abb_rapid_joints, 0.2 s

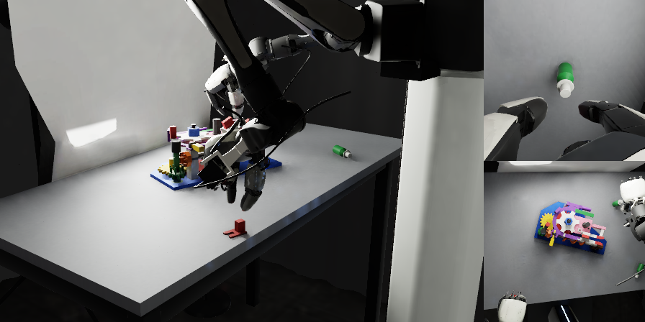R joints -12 -87 102 -57 -32 -17, 620 -175 104, 0 -18 -98, 100 1 -1, 32, tips -12 -101 80, -12 -43 86, -23 -74 14, -41 -74 7, -58 -73 -5. L joints 108 -46 17 151 92 -88, 176 274 67, -3 -14 -99, 98 -19 -1, 27, tips 12 -98 78, 13 -46 77, 18 -72 14, 35 -73 4, 53 -71 -3. Camera -527 1046 492, 64 -71 -31, -74 -67 0
T_ROB_R: MoveAbsJ [-12.0,-87.4,101.6,-56.6,-31.6,-16.9], vmax, fine, tool0;
T_ROB_R: g_MoveTo 31.9;
T_ROB_R: Set_thumb [-11.6,-100.9,80.2];
T_ROB_R: Set_index [-11.8,-42.9,85.7];
T_ROB_R: Set_middle [-23.1,-74.3,14.4];
T_ROB_R: Set_ring [-40.8,-74.2,7.4];
T_ROB_R: Set_little [-58.0,-72.7,-4.9];
T_ROB_L: MoveAbsJ [107.9,-45.6,17.4,151.0,92.2,-87.6], vmax, fine, tool0;
T_ROB_L: g_MoveTo 26.6;
T_ROB_L: Set_thumb [11.7,-97.9,78.2];
T_ROB_L: Set_index [13.2,-45.8,77.5];
T_ROB_L: Set_middle [18.2,-72.4,14.1];
T_ROB_L: Set_ring [35.3,-72.8,4.3];
T_ROB_L: Set_little [52.6,-71.4,-3.1];

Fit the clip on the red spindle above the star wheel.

T_ROB_R: MoveAbsJ [-12.4,-87.7,101.9,-56.6,-31.1,-17.3], vmax, fine, tool0;
T_ROB_R: g_MoveTo 38.1;
T_ROB_R: Set_thumb [-11.7,-100.1,80.1];
T_ROB_R: Set_index [-11.8,-43.0,85.7];
T_ROB_L: MoveAbsJ [107.7,-48.0,19.2,151.6,92.5,-87.6], vmax, fine, tool0;
T_ROB_L: g_MoveTo 32.8;
T_ROB_L: Set_thumb [11.8,-97.3,78.1];
T_ROB_L: Set_index [13.3,-46.3,77.3];
T_ROB_L: Set_middle [18.3,-72.4,14.1];
T_ROB_L: Set_ring [35.2,-72.8,4.2];
